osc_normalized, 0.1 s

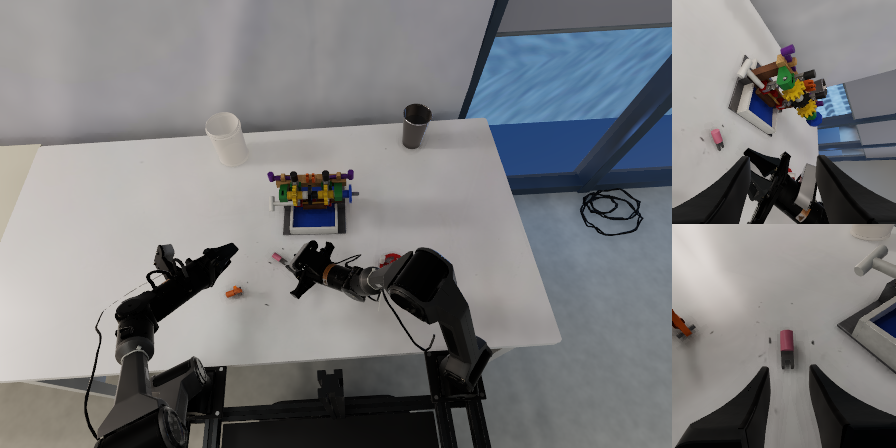R 289 70 46, 50 70 -51, 81 -58 0, 30. L 248 203 203, 71 -58 -39, 7 -49 87, 53. Camera -124 -39 979, 49 0 -87, -5 -100 -3

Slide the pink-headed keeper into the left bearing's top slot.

[0.008, 0.012, -0.011, -0.004, 0.008, -0.004, 0.38, 0.000, 0.000, 0.000, 0.000, 0.000, 0.000, -0.05]
